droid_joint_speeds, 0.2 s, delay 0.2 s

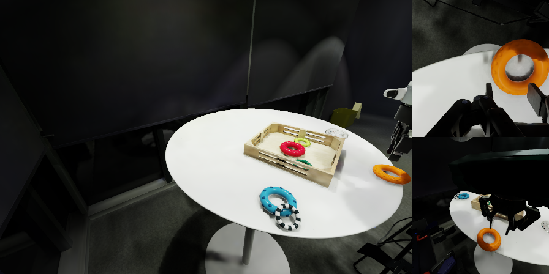R joints -19 -3 -8 -152 -3 148 -43, 371 -186 69, -2 2 -100, -34 94 3, 47. Camera 279 552 403, 77 -42 -48, -49 -87 -4

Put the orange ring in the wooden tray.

[0.00, 0.00, 0.01, 0.00, -0.05, -0.01, 0.05, 0.47]
